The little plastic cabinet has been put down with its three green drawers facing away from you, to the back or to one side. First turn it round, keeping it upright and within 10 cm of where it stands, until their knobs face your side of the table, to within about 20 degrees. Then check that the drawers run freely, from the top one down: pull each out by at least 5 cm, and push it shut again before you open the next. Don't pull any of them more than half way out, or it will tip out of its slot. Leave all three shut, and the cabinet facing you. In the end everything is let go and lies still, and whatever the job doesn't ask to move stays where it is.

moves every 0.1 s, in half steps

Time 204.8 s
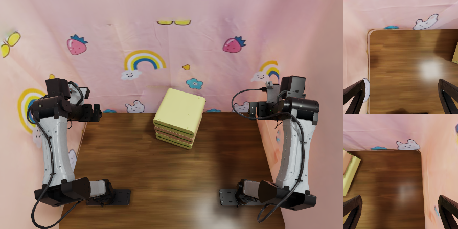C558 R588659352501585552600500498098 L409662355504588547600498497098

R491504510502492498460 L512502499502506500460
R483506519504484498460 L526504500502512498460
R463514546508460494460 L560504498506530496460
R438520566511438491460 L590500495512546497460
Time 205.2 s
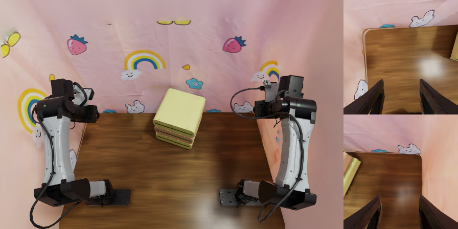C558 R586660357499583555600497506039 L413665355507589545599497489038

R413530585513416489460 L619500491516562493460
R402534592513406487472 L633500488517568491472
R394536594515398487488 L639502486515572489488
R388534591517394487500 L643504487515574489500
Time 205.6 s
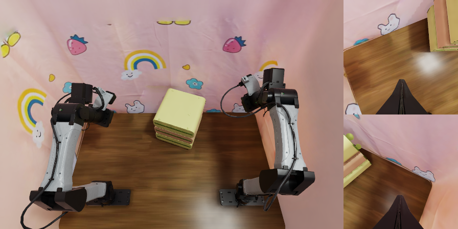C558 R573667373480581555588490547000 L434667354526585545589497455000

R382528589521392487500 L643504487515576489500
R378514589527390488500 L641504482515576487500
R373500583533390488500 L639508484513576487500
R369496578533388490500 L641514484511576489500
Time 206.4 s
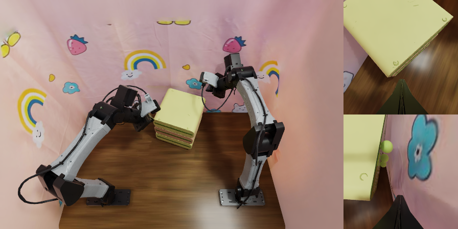C558 R538678396450580534522474594000 L477672352556578527544500410000

R455480515510488505500 L532504496
R475480513510494505500 L514502501
R483484509508494502500 L506498502
R484486507506494502500 L506496502
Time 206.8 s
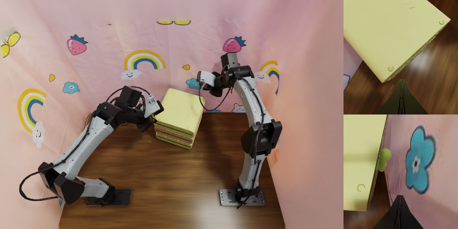C558 R536677398449579535520472594000 L479673352556578527544499410000

R484486503504494502500 L506496500
R484486505504496502500 L506496500
R486490501 L506496500
R490494499 L504498502
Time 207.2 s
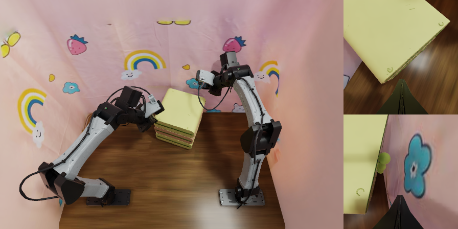C558 R534676398448578536519470593000 L480673352557578527545498411000

R496498500
hold
hold
hold
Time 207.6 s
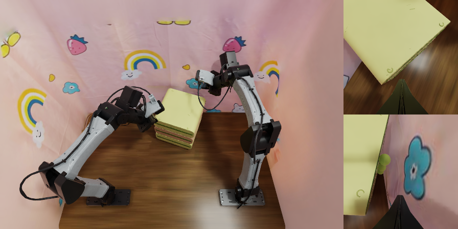C558 R534676398448577535519470594000 L480673352557578527545498411000

hold
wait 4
R500516498 L500512498
R500530496 L502526494
R503564486 L501562488
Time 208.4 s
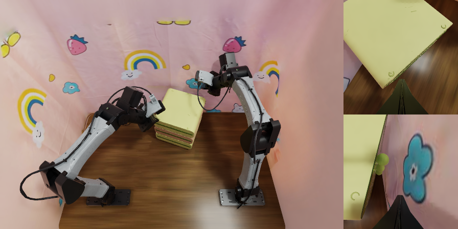C558 R533680400447577536519470593000 L481675353558577528545499411000

R504580472 L499584480
R503552458 L497564490
R501514450 L494536500
R503484452506500502500 L492512506
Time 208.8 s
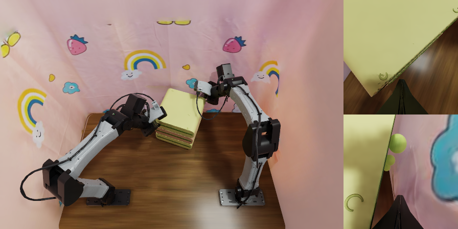C558 R533691396447578533518472594000 L482684353558577527544499410000

R507476454508500502500 L486512503
R509484450 L484512501
R511492451 L482512503
R514496437 L480512507
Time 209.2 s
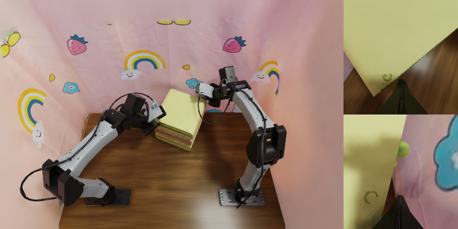C558 R534689391447577536518469593000 L481684353557577528545498411000

R519498421 L475512513
R520500401 L475512523
R519502391 L476510529
R511506386 L484506537
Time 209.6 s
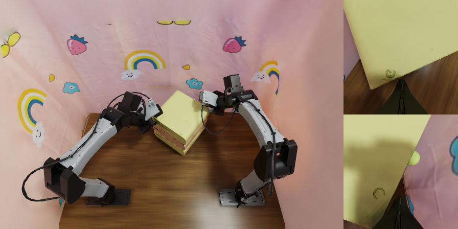C558 R537687378447577537519468593000 L477686357556579527547497412000

R505508384 L490496541
R495510385 L499486550504506496500
R485512383494500502500 L505482554504506496500
R475512384492500502500 L516482563504508494500
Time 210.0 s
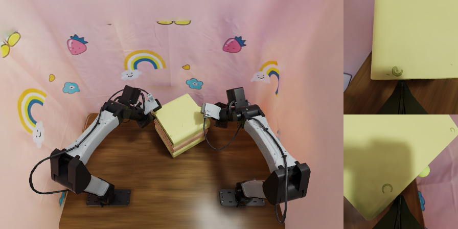C558 R537686361448577538518466593000 L475688365554580527548498412000

R471512386492500502500 L526482568504508494500
R458512393494502504500 L542482571504510494500
R452512399494504504500 L554482571504510492500
R457512421492506506500 L555482553502510492500
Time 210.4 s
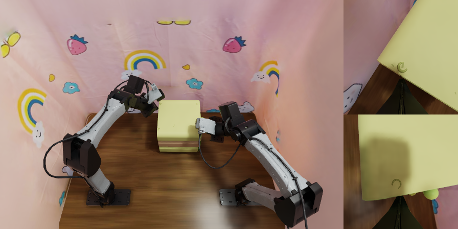C558 R529686345447577535514467593000 L479688379553580529549499413000

R467512446494510504500 L552484535502510492500
R498500472494512502500 L529472512500510492500
R519488485496510502500 L508462498500510492500
R533450518498508502500 L494434466500508492500
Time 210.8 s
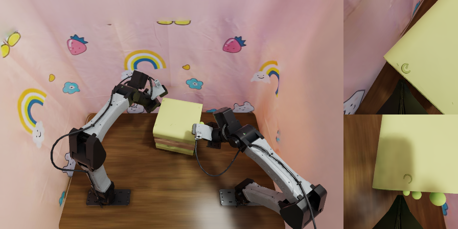C558 R528687339448579532515472595000 L481686382553580527548498412000

R533406548504506504500 L488412439502508492500
R516408605510504507500 L496414396507508490500
R502442636508500504500 L506416370513506489500
R493484654 L516450341508506492500
